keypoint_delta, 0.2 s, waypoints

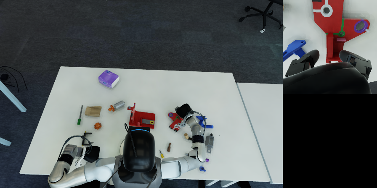R 299 979 509, 31 91 26, -68 2 73, 42, tips -15 59 130, -17 110 128, -50 43 60. L -255 1028 242, -27 96 4, 94 27 -22, 36, tips 8 60 125, 10 105 132, 45 40 55. Camera 1053, 2 83 56, 100 -3 0

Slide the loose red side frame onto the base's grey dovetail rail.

R501499499496502504502500498t500500500i500500500 L501450501470491509537511493
